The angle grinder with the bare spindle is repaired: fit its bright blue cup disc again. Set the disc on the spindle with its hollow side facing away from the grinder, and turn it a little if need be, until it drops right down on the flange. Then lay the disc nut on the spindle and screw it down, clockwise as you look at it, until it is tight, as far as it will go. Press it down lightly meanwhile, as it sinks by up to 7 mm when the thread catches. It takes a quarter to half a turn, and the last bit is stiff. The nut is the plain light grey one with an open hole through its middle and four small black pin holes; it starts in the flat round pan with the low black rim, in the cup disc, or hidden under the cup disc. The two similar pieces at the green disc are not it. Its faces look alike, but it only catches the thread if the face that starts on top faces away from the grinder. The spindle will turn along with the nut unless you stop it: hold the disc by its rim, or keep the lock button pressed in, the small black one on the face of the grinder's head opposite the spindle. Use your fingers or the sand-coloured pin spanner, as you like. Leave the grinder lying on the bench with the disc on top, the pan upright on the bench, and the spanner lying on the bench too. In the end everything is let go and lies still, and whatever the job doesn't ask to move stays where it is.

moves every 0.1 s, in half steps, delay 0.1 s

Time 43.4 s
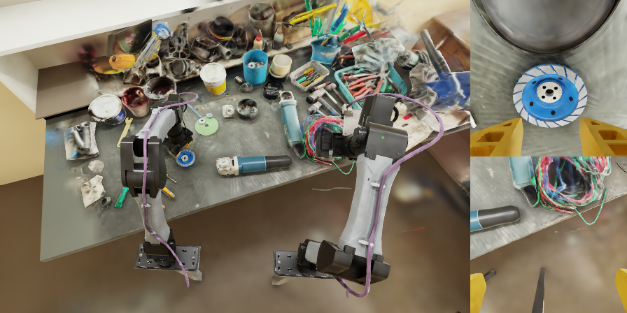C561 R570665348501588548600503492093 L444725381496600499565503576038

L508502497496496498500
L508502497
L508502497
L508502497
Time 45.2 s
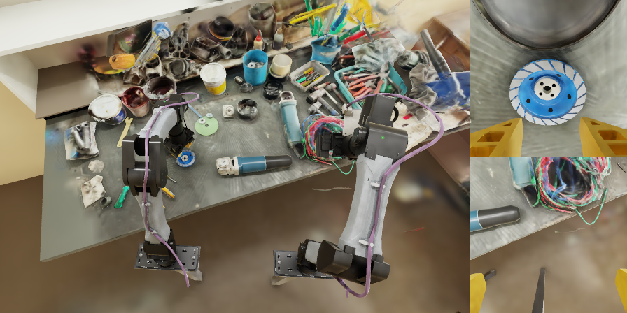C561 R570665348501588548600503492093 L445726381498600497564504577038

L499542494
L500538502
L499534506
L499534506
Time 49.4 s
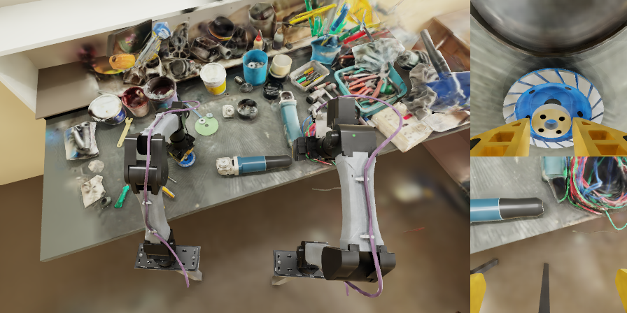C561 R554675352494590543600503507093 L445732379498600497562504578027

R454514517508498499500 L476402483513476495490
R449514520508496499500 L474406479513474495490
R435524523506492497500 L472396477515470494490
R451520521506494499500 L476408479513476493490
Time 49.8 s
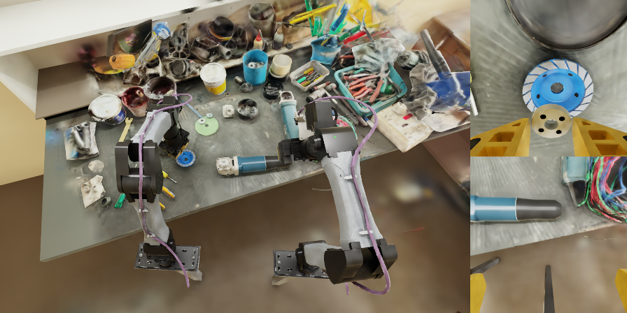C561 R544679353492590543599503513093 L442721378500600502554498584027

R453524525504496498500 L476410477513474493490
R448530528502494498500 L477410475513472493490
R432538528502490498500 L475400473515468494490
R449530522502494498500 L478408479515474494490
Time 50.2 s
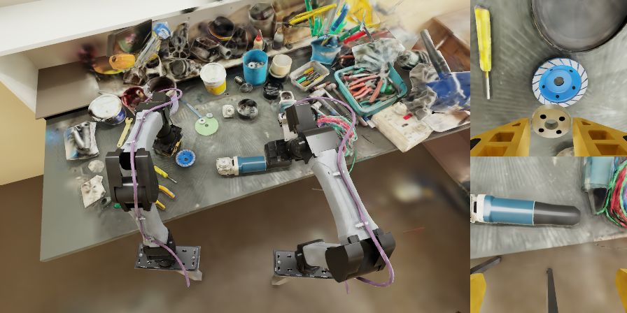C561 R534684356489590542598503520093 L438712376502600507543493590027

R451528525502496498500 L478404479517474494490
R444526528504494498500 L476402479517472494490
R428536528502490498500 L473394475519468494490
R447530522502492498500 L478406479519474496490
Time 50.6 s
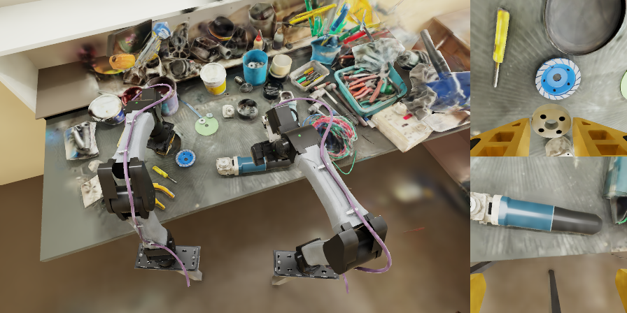C561 R524689358486590540596502527093 L435703373503599512531488594027

R449530522504494498500 L478404477519474494490
R445530526504492498500 L479404475517472494490
R428538528502488498500 L473396473519468492490
R445532522502492498500 L479410475517474496490
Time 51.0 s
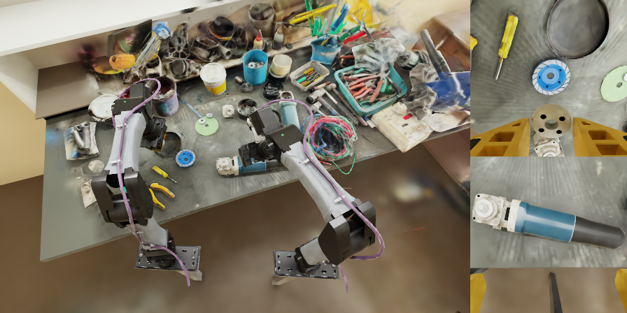C561 R514695360484591539594502534093 L432693372503598519519481596027

R445526524504494500500 L488430479514484498490
R438520527506492501500 L498452484508492497490
R424528532504488500500 L498464486506494499490
R440520527504492500500 L497464490508496499490
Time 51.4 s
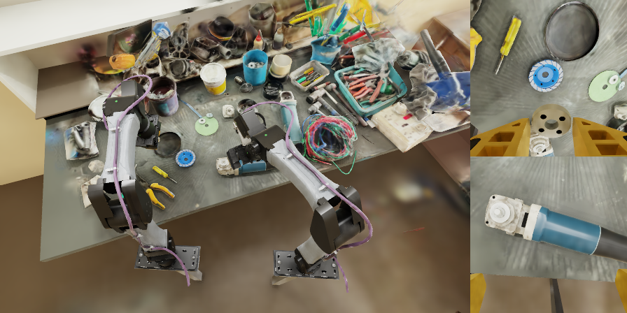C561 R505702362483592536592502540093 L430688370503598522511478597027

R440512531506492503500 L497464492510496499490
R434508533508490503500 L497464492510496499490
R417516537507486505500 L497466494510498501490
R435514527506490503500 L496472496508498501490
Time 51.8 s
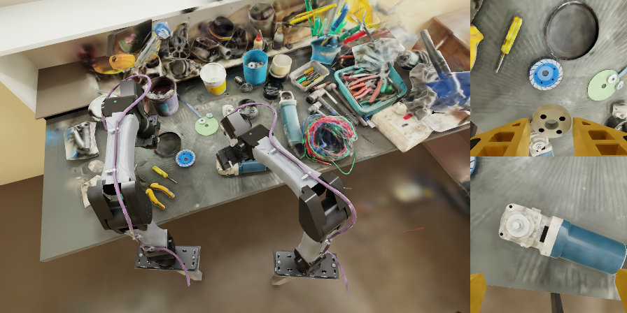C561 R495707365481592534589502545093 L430686369503597523510477597027

R435516525504490502500 L498486498
R428514528506488503500
R414522532506484505500 L500506500
R433518523504486502500 L500506500
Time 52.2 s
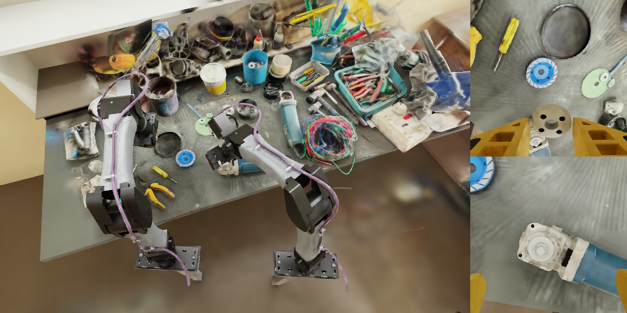C561 R484713368479592532586502551093 L430683369502596526509474596027

R433520523502486502500 L500504500
R427518524502484502500 L500506500
R412524526502480504500 L500506500
R432524514500482502500 L500506500
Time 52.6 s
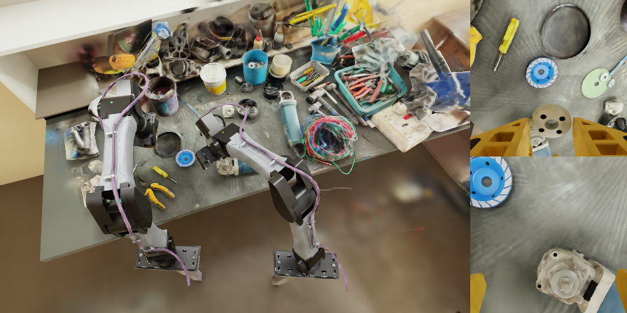C561 R474717372477592532583501556093 L430683369502596526509474596027

R434528513500482502500 L500506498
R428526516500482502500 L500506498
R415526520500480504500 L500506498
R430526510498482502500 L500506498
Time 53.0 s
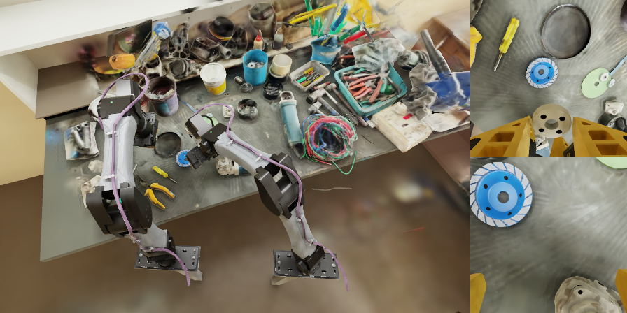C561 R466722375475592531580501561093 L430683369502596526509474596027

R443528502496484500500 L500506498
R454522499496486500500 L500504498
R456520501494486499500
R462522496492486497500
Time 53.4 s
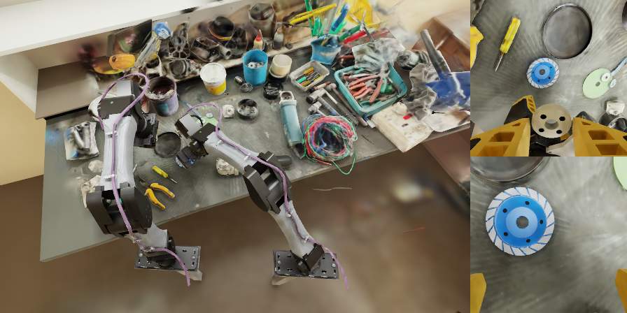C561 R455725378472591530576501565093 L430683369503597526509474596027

R471522493492488497500
R477522487492488497500
R480520486492490497500
R479518488492490497500
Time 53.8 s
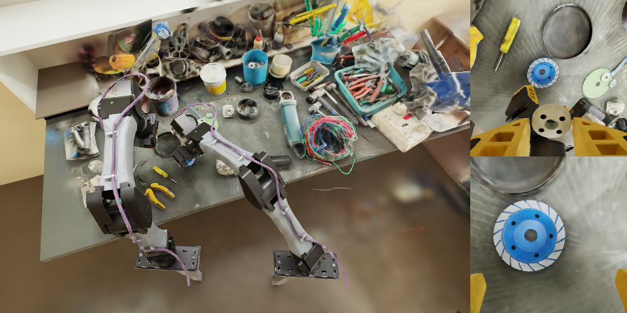C561 R452727379471591529574502568093 L430683369503597526509474596027

R477518489492490497500
R479520488492490497500
R485518486493492495500
R490516483493492495500
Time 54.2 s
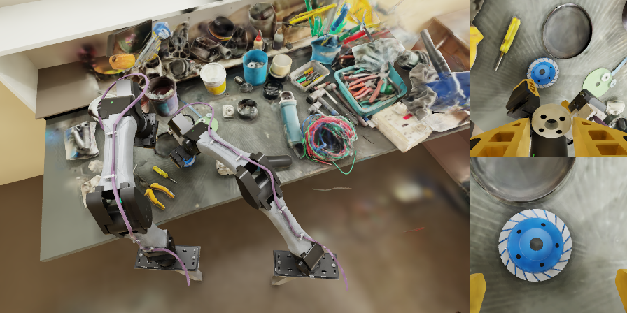C561 R449728380470591528572502569093 L430683369503597526509474596027

R494512483494492497500
R496512485494494497500
R496512485494494497500
R496512485494494497500
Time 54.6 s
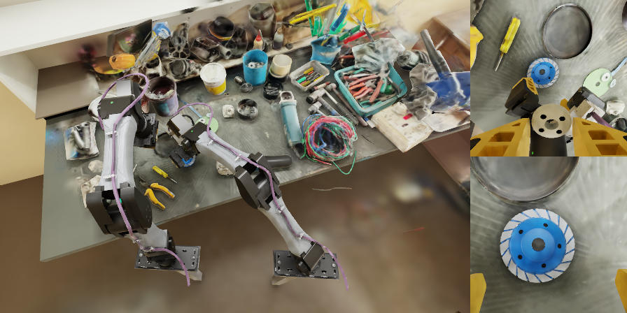C561 R449729380471591528572502569093 L430683369503597526509474596027

R495512487494494497500
R497510490496496498500
R498506496
R500500498
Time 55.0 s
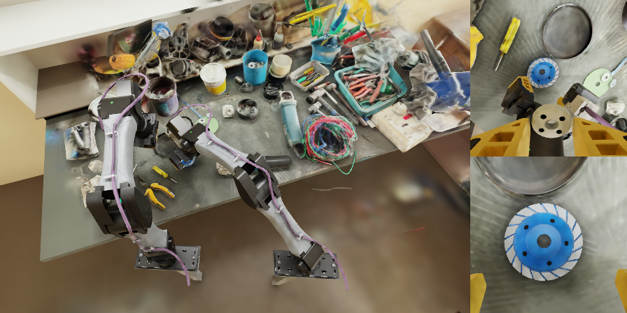C561 R448730378471592525570503571093 L430683369503597526509474596027

hold
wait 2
R489516507
R483530512
R478540514
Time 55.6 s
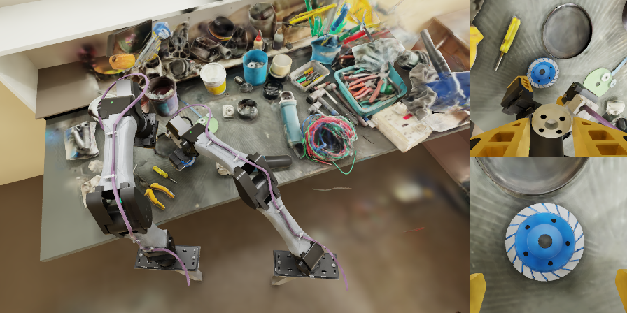C561 R448731378471592525570503571093 L430683369503597526509474596027

R485534508
R487526509
R487514511
R484512512
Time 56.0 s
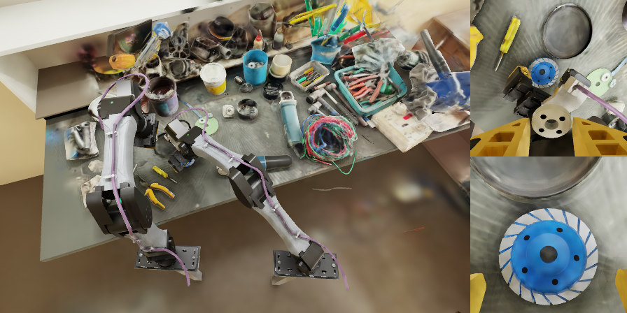C561 R446737379472593523570503572093 L430683369503597526509474596027

R487514511
R489516509
R489516511
R486514513
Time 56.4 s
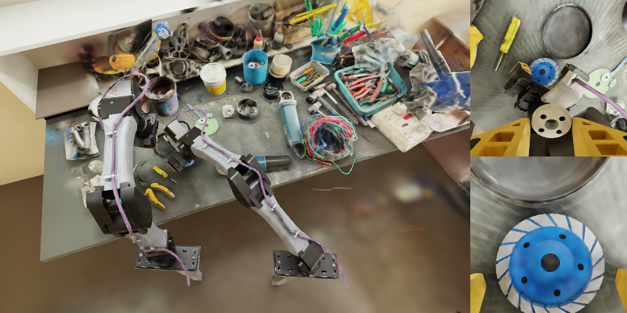C561 R445740379473593523570503572093 L430683369503597526509474596027

R486512515504502504500
R488506513504502504500
R491500511504502504500
R491498509504502504500
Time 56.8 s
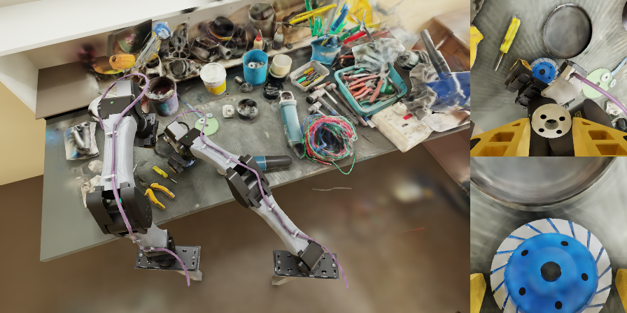C561 R444742380473594523570503572093 L430683369503597526509474596027

R491496509504502504500
R493496509504502504500
R493498509504502504500
R493500507
R495500507
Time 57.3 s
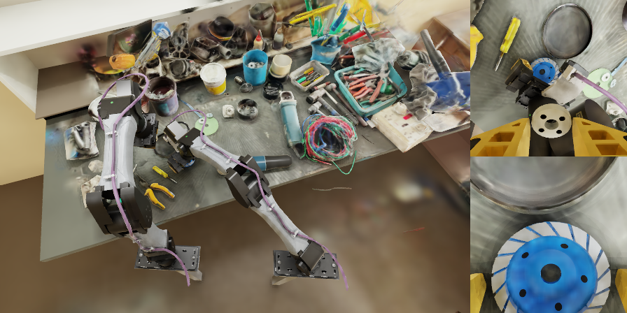C561 R444742380472593523570503572093 L430683369503597526509474596027

R498500504
hold
hold
R502504498
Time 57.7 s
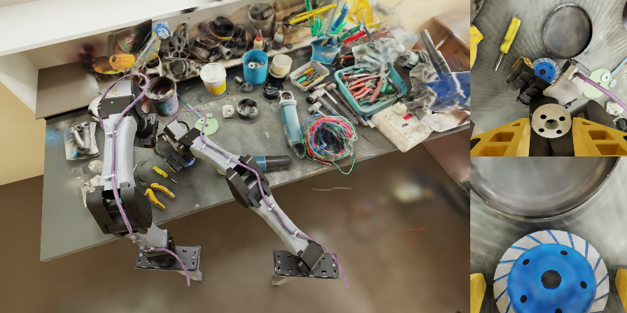C561 R443741381471592525570503572093 L430683369503597526509474596027

R504504498
R504504498
R504504498
R504504498
R504504498
R504504498
R504504498
R502504498
hold
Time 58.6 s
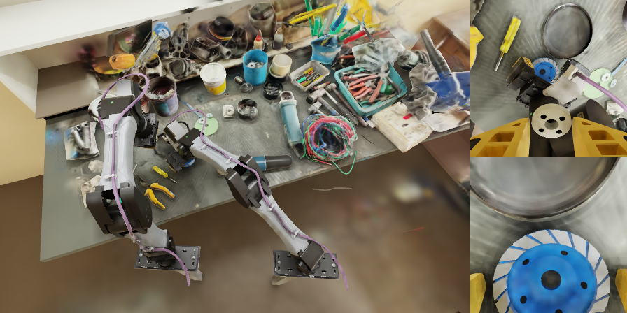C561 R443742381471592525570503571093 L430683369503597525509474596027

hold
hold
R500500500500500500460
R500500500500500500460
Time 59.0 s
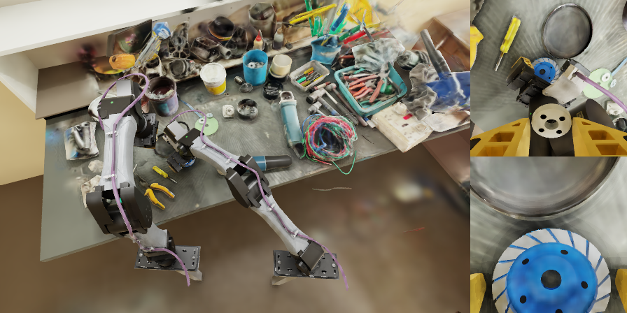C561 R443742381471592525570503571087 L430683369503597525509474596027

R500500500500500500470
R500500500500500500470
R500500500500500500470
R502468500
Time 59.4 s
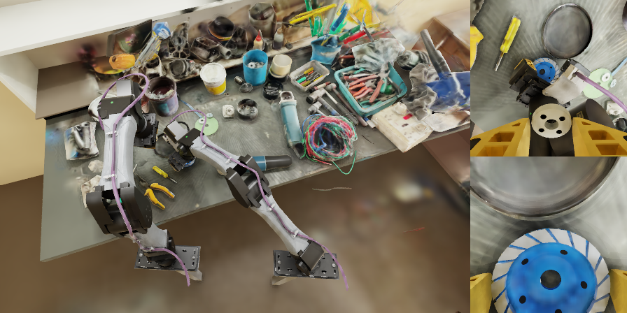C561 R443742381471592525570503571080 L430683369503597525509474596027

R502436500
R521402494500510500490
R537374492502518502490
R565366475502528500490
R553368480506522503490
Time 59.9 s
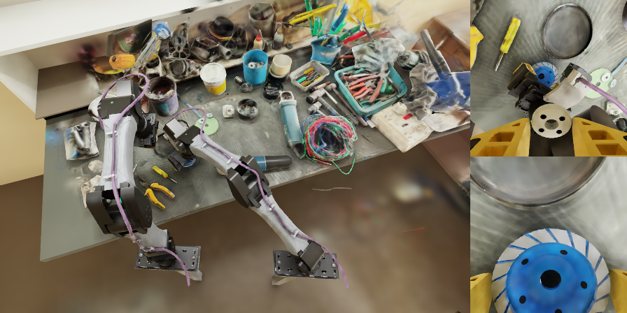C561 R446739378475594521573504569080 L430683369503597525509474596027

R560348483511526505490
R562362485515528508490
R579382475511532505490
R575394478513530506490
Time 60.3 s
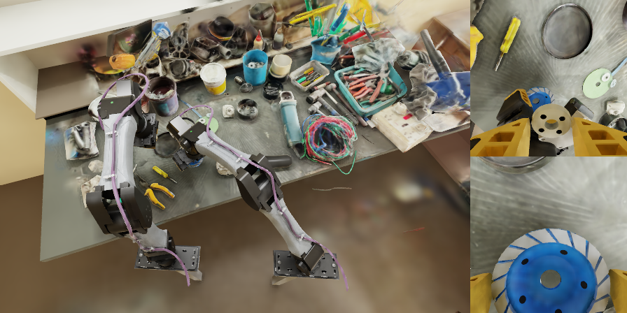C561 R456727371479595521580504560080 L430683369503597525509474596027

R572404486517532508490
R572412486519532510490
R572420484519532510490
R570428486521530510490
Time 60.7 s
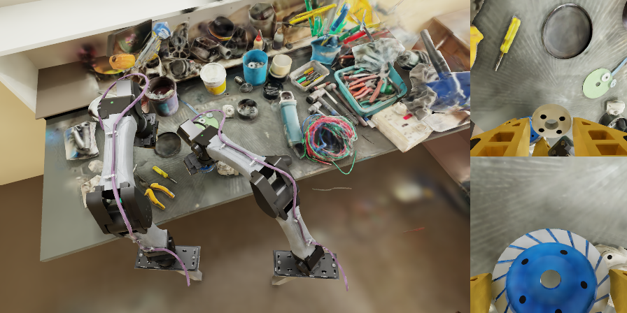C561 R468722364484596522587503549080 L430683369503597525509474596027

R568438486523528511490
R564446487523526509490
R544446501521522508490
R533448508523518511490
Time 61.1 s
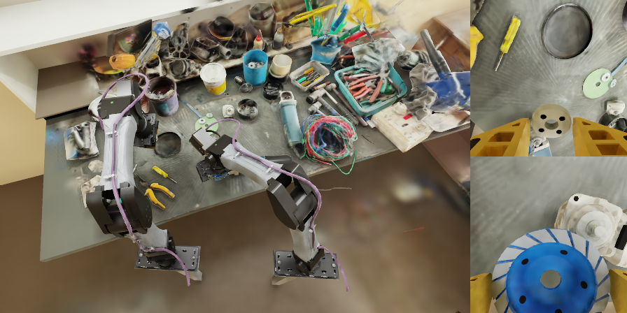C561 R480721357488596525592502539080 L430683369503597525509474596027

R529452509521516510490
R534456504519516508490
R529454507519514508490
R523452511521512508490
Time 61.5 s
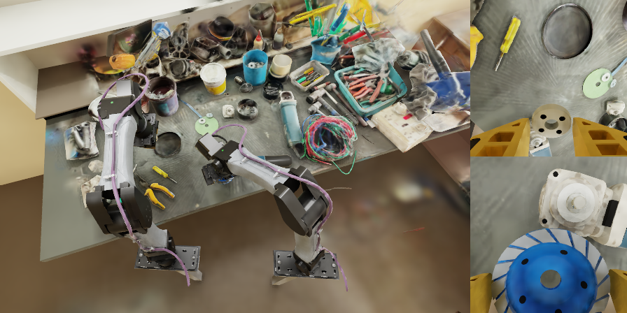C561 R484722354489596527594502533080 L430683369503597525509474596027

R521452512519510508490
R518452514519510508490
R518454514519510506490
R518454514519510506490
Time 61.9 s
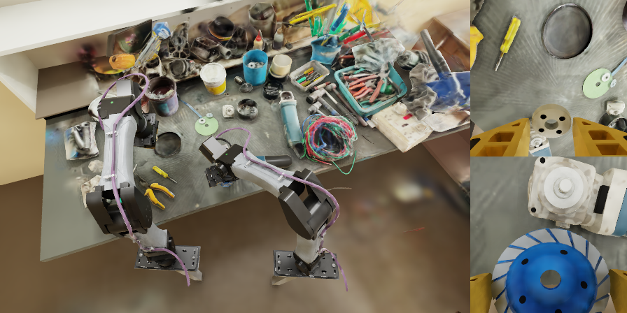C561 R487723352489595528595502530080 L430683369503597525509474596027

R518454514519508506490
R512452517519506506490
R510450519517506506490
R505450523517506506490
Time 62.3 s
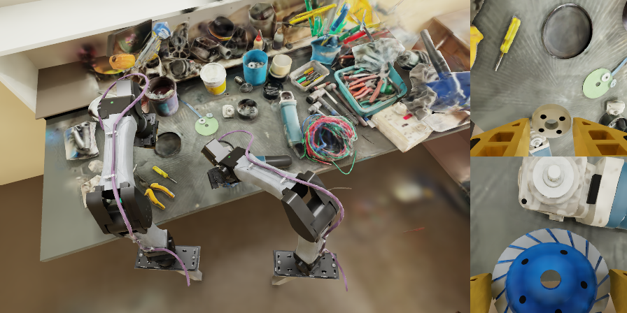C561 R489723351489595529596502529080 L430683369503597525509474596027

R506450521517506506490
R506450521517504506490
R506450521517504506490
R504456519515504506490
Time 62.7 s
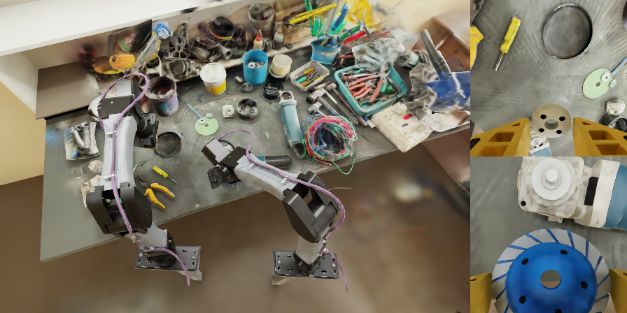C561 R489720352489594531596502528080 L430683369503597525509474596027

R502470514512502503490
R499488510
R497498506
R498500504
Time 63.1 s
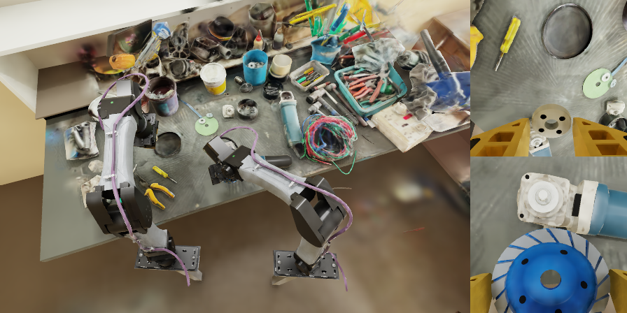C561 R490717354488593536596502527080 L430683369503597525509474596027

R498500502
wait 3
R489500527498500500490
R482500550496500500490
R480502550
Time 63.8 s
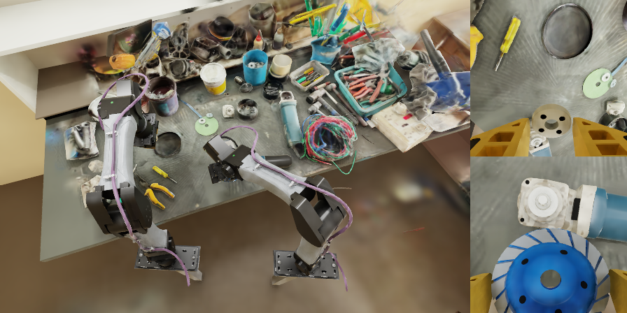C561 R489715356487592538597503526080 L430683369503597525509474596027

R483516540491496495490
R487526523485494490490
R485524522485492492490
R490524519485494492490
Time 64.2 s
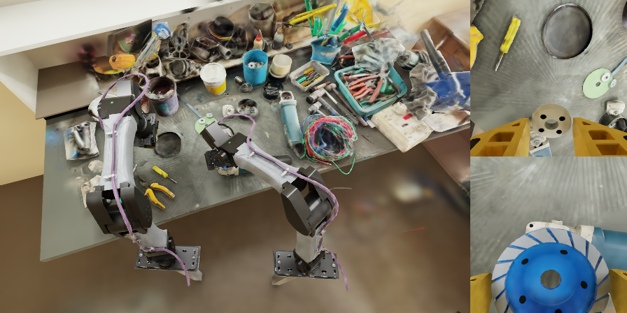C561 R486713366487591540597503524080 L430683369503597525509474596027

R496524502485494492490
R494530497485494494490
R495534493485492494490
R494536497485492494490
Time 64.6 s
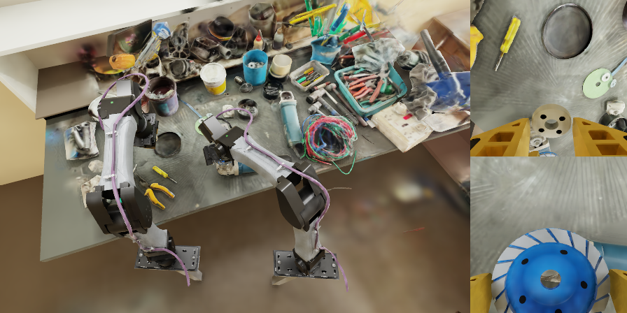C561 R485713370488591540597502524080 L430683369503597525509474596027

R494534497487494494490
R495536493486494496490
R495540489486494496490
R495542489488494497490
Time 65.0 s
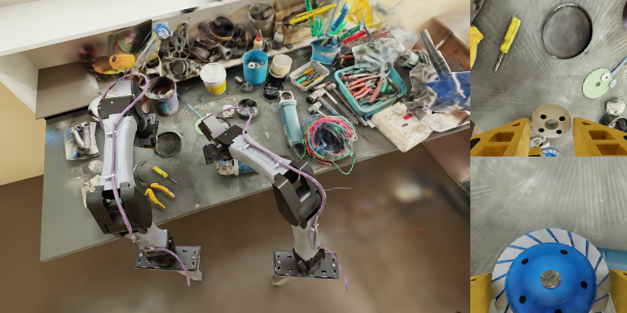C561 R485715371489592539597502524080 L430683369503597525509474596027

R495540489488494497490
R493538489488494499490
R493536489488494499490
R493536489488494499490
R495536489488494497490
R495536489488494497490
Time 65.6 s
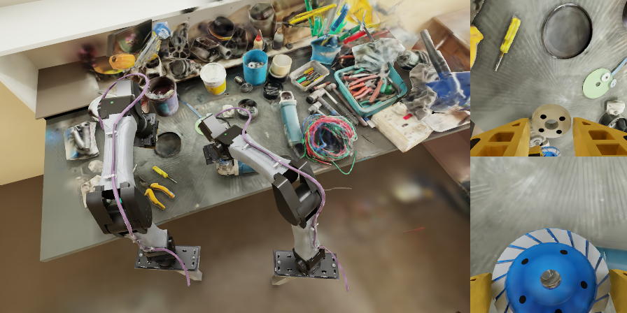C561 R485716371489592538597502524080 L430683369503597525509474596027

R495530491490494499490
R497516494494496499490
R498504496
hold
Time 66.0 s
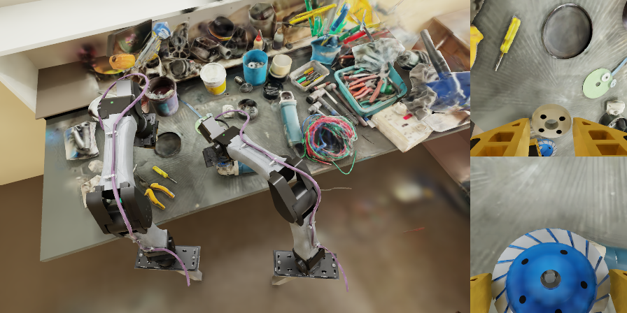C561 R484720370489593534596502526080 L430683369503597525509474596027

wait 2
R502502496
R505502494
R505510494
R505516494
R501518494
